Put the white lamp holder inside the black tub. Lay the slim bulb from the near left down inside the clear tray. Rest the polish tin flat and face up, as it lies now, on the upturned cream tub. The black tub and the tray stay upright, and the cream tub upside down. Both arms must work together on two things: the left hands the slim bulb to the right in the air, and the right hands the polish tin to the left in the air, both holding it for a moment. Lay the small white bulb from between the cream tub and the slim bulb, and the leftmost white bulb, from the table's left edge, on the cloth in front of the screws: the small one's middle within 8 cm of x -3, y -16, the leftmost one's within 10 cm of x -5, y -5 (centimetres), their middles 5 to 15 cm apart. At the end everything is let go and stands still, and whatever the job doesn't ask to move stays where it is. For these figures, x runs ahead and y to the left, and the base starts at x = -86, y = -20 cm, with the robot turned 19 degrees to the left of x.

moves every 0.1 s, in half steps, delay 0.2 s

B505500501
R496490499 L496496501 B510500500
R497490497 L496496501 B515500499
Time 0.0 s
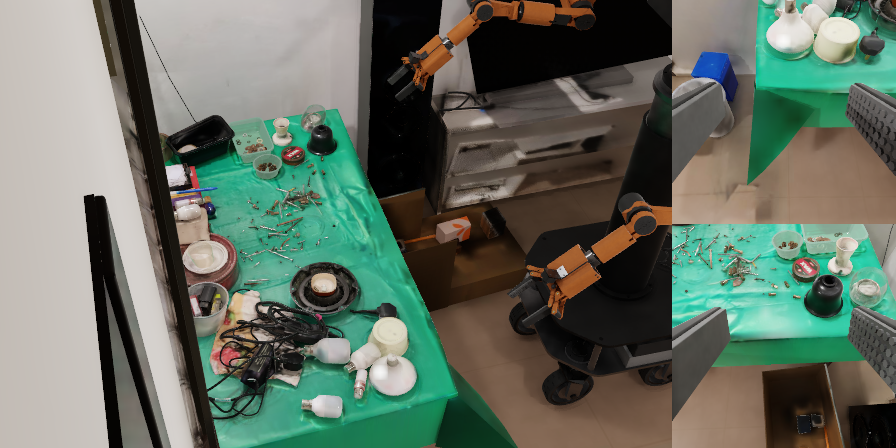C545 R536849731427566481477503597073e670808767 L596860542426565482475499597074e733811571 E500545

R497494497 B518500499
R496496499 B520500499
R498496500 B520499500
B520499500
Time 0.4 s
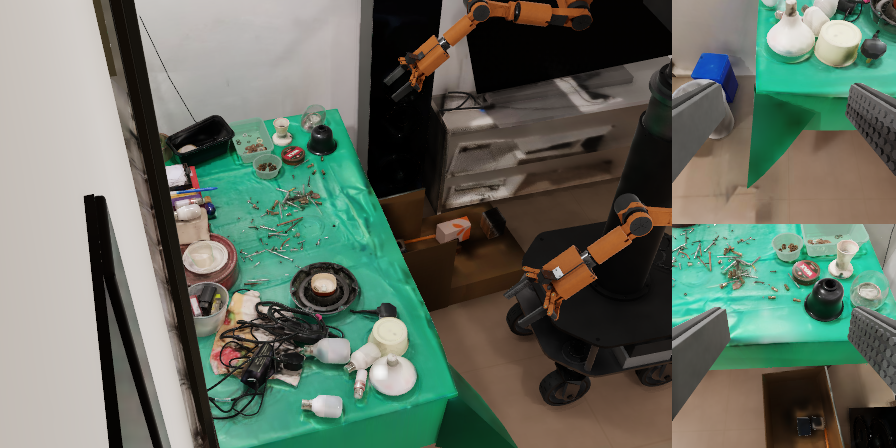C545 R532849730427566481477503597073e666808766 L592860541426565482475499597074e730811570 E500545

B520499499
B520499499
B520499499
B520499499
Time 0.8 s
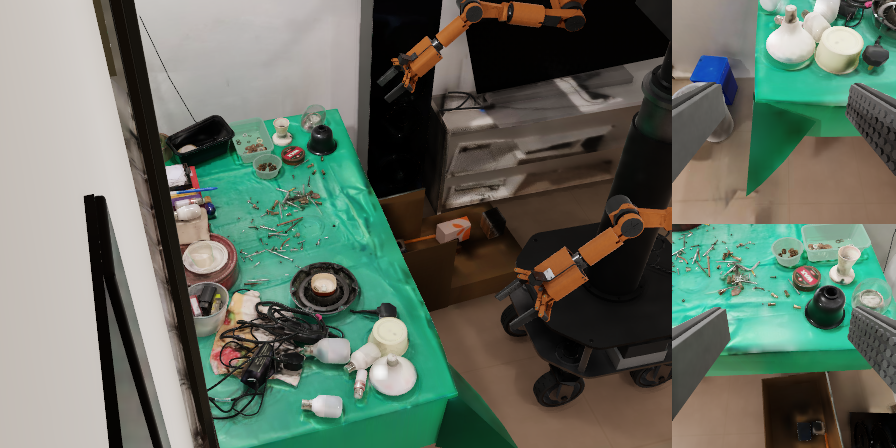C545 R527849729427566481477503597073e661808765 L587860540426565482475499597074e725811569 E500545

B520499499
B520499499
B520499499
B520499499
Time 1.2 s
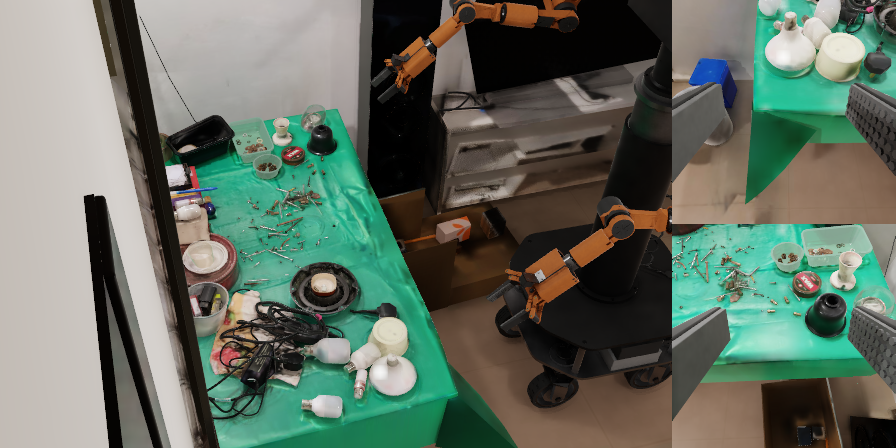C545 R522849728427566481477503597073e657808764 L582860539426565482476499597074e720811568 E500545

B520498499
B520498499
B520498499
B520498499
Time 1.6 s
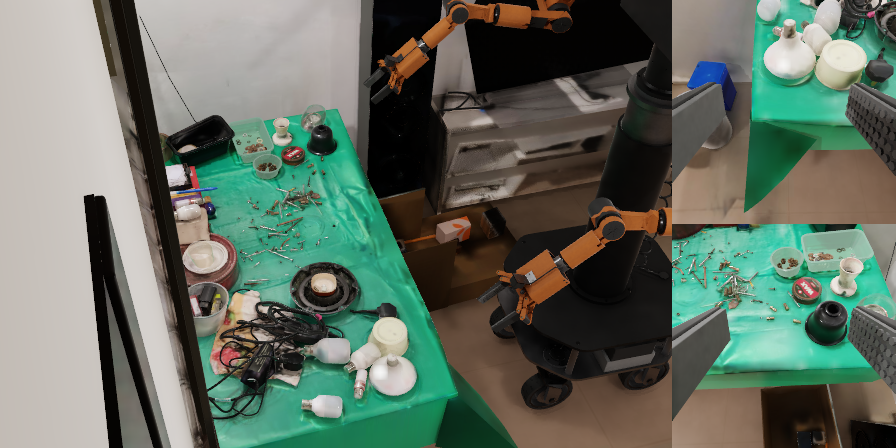C545 R518849727427566481477503597073e652808763 L577860538426565482476499597074e715811567 E500545

B520499499
B520499499
B520499499
B520499499
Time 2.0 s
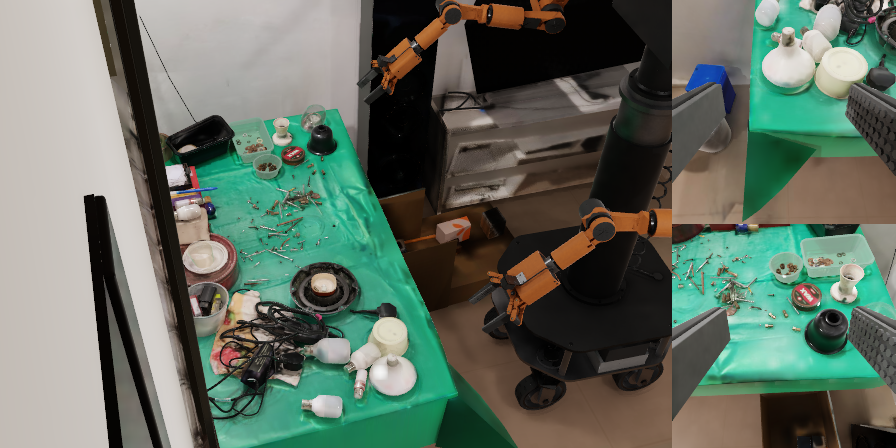C545 R513849727427566481477503597073e648808762 L573860537426565482476499597074e711811566 E500545

B520498499
B520498499
B520498499
B520499499
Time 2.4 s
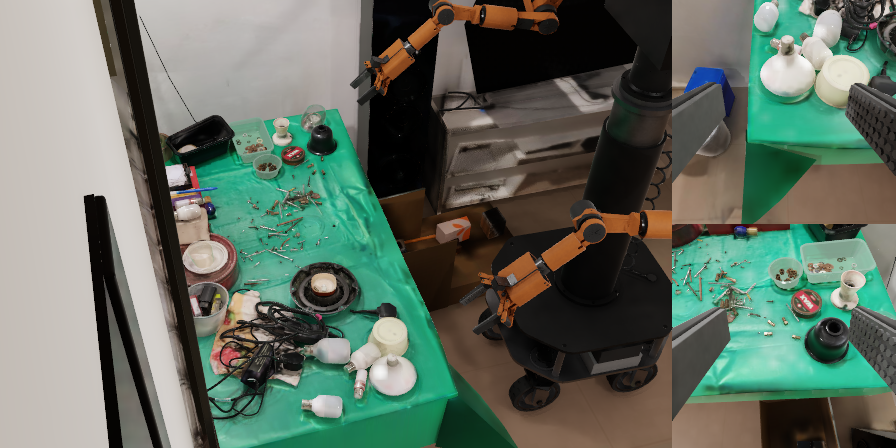C545 R508849726427566482478503597073e642808761 L567860536426565482476499597074e705811565 E500545

B520499499
B520499499
B520499499
B520498499
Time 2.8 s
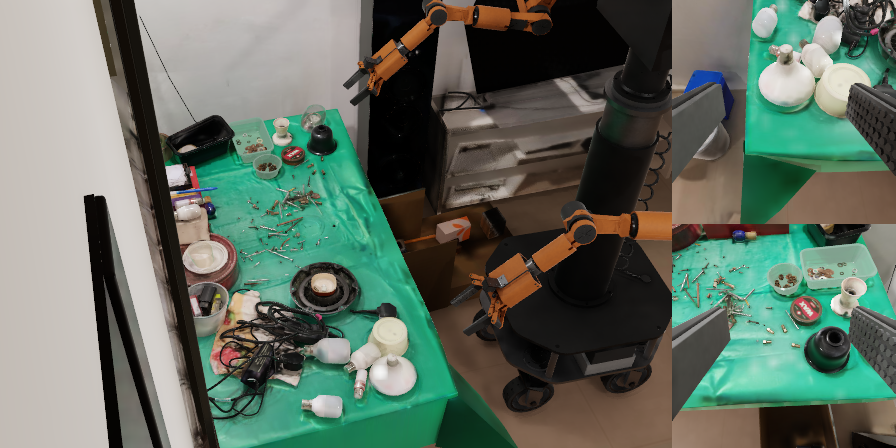C545 R504849725427566482478503597073e638808760 L563860535426565482476499597074e701811564 E500545

B520498499
B520498499
B520498499
B520499499
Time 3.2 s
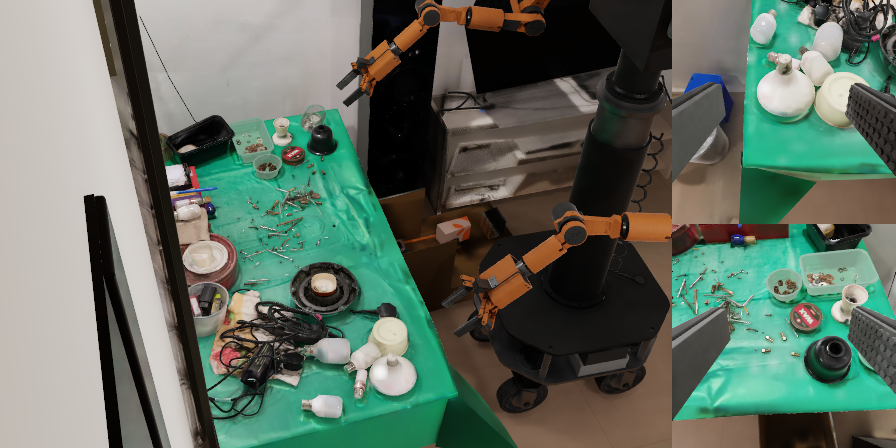C545 R498849724427566482478503598073e633808759 L557860535426565482476499597074e695811563 E500545

B520499499
B520499499
B520499499
B520498499
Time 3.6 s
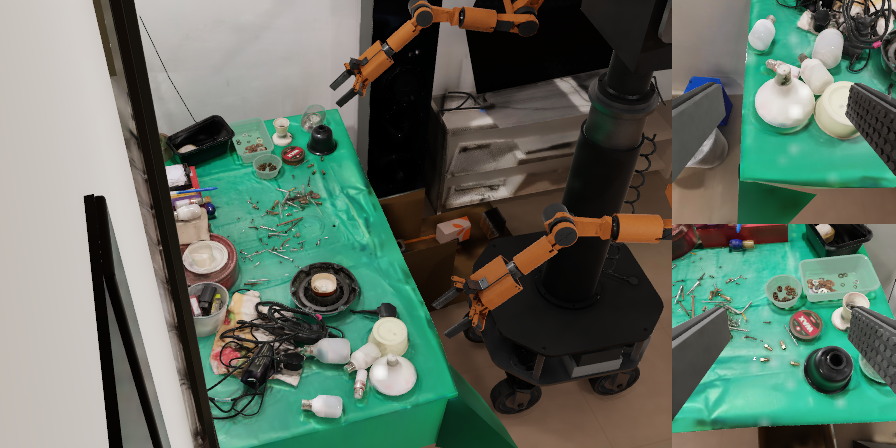C545 R494849724427566482478503598073e629808759 L552860534426565482476499597074e691811562 E500545

B520498499
B520498499
B520498498
B520499498
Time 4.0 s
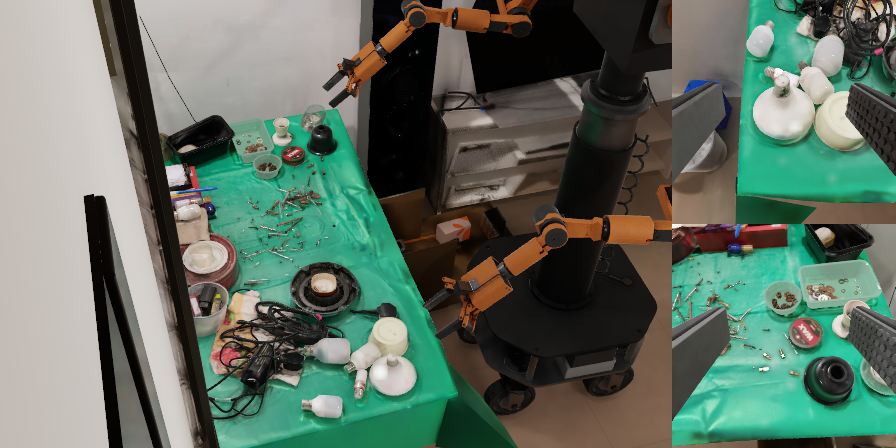C545 R489849723427566482478503598073e623808758 L547860533426565482477499597074e685811561 E500545

B520499499
B520499499
B520498499
B520498499
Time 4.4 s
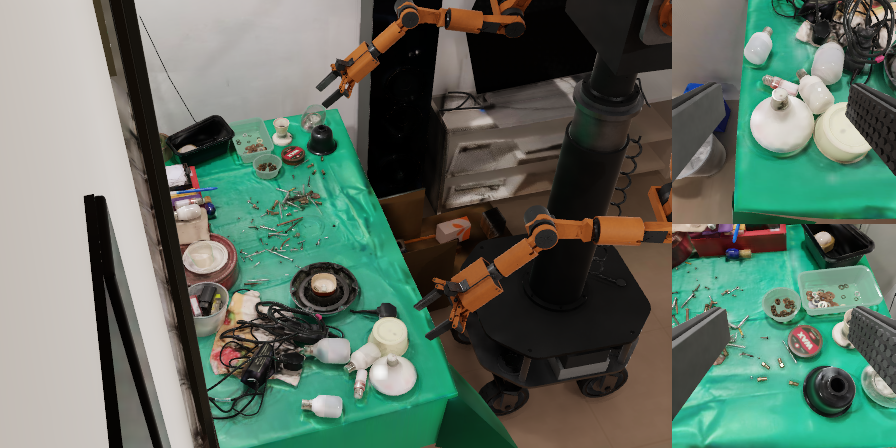C545 R484849722427566482478503598073e619808757 L541860532426565483477499597074e680811560 E500545

B520498499
B520499499
B520499499
B520499499
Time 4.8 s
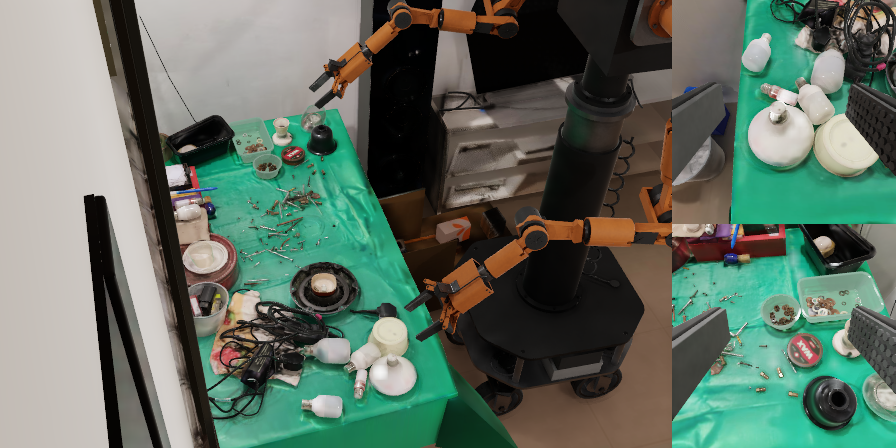C545 R479849722427566482479503598073e614808756 L536860532426565483477499597074e675811559 E500545

B520498499
B520498499
B520498499
B520499499
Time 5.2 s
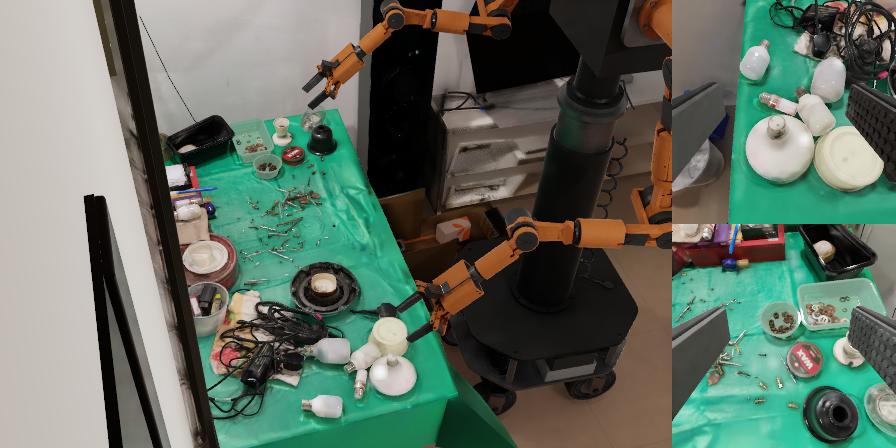C545 R474849721427566482479503598073e609808755 L531860531426565483477499597074e670811558 E500545

B520499499
B520499499
B520498499
B520498498
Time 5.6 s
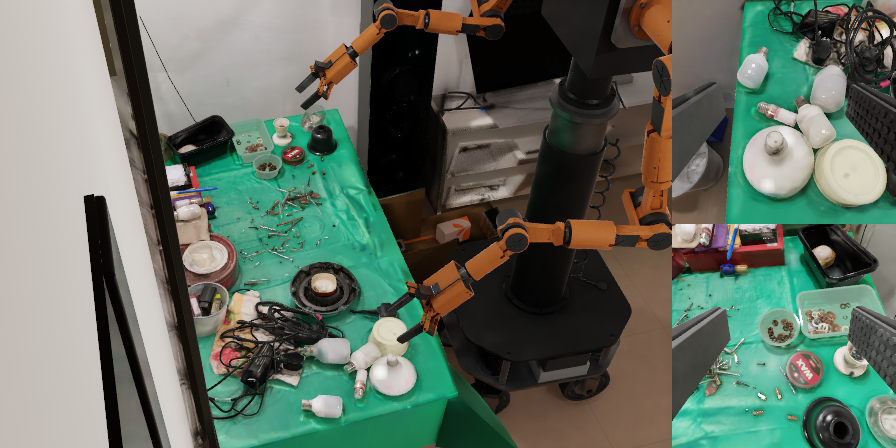C545 R470849720427566483479503598073e604808754 L526860530426565483477499597074e665811557 E500545

B520498498
B520498499
B520499499
B520499499
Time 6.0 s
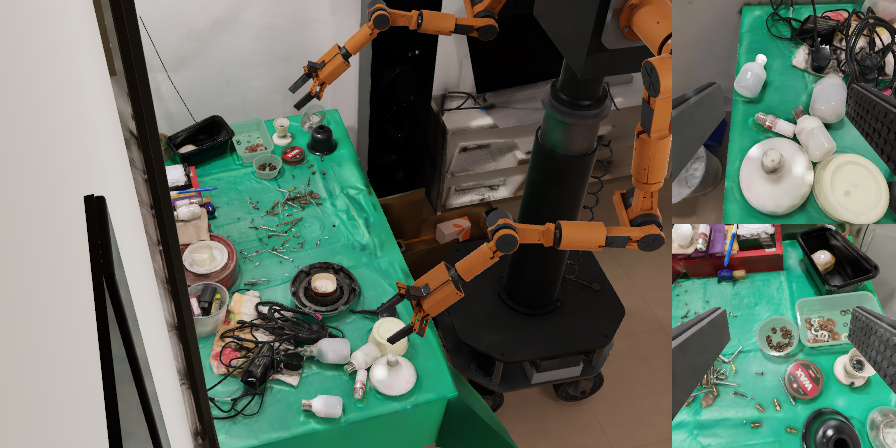C545 R465849720427566483479503598073e600808753 L521860530426565483477499597074e659811556 E500545

B520499499
B520499499
B520498499
B520498499
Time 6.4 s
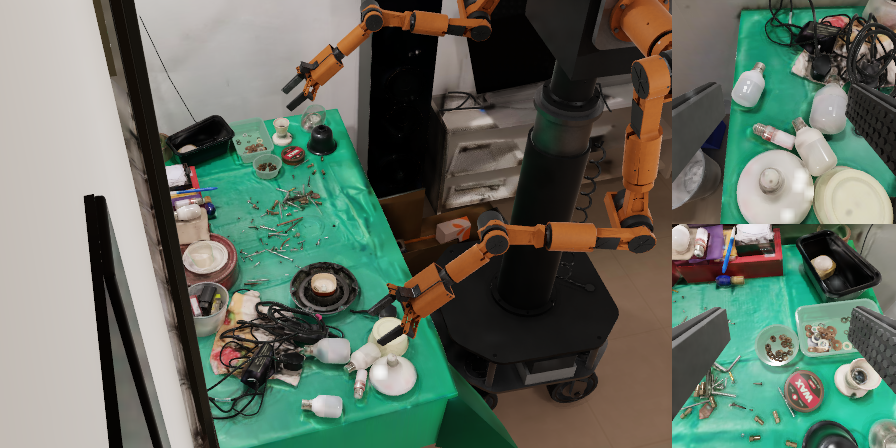C545 R461849719427566483479503598073e595808753 L516860529426565483478499597074e655811555 E500545

B520498499
B520498499
B520499499
B520499499
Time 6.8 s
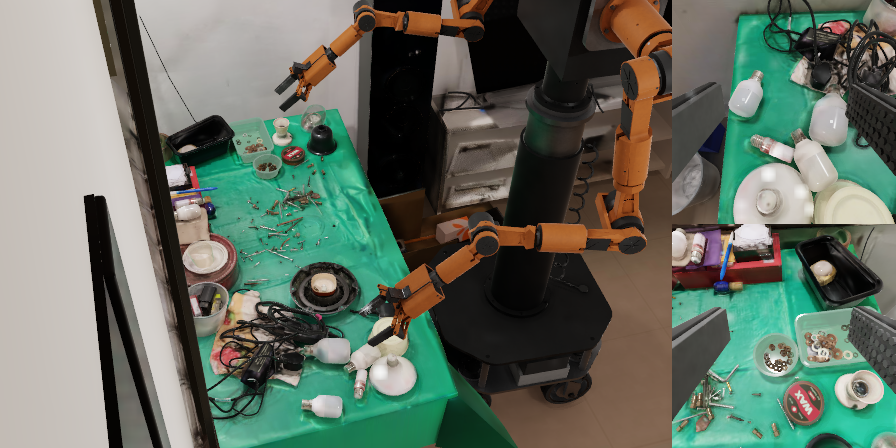C545 R455849719427566483479503598073e590808752 L511860528426565483478499597074e649811554 E500545

B520499499
B520499499
B520498499
B520498499
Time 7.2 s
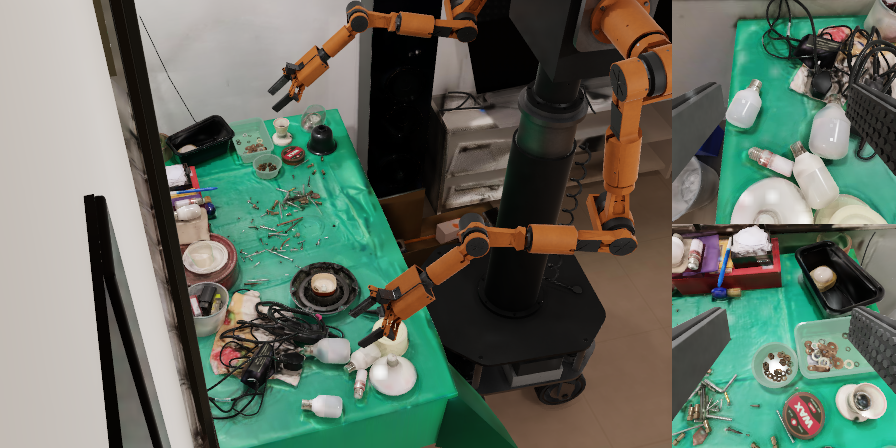C545 R450849718427566483480503598073e585808751 L506860527426565483478499598074e644811553 E500545

B520498498
B520498498
B520499499
B520499499
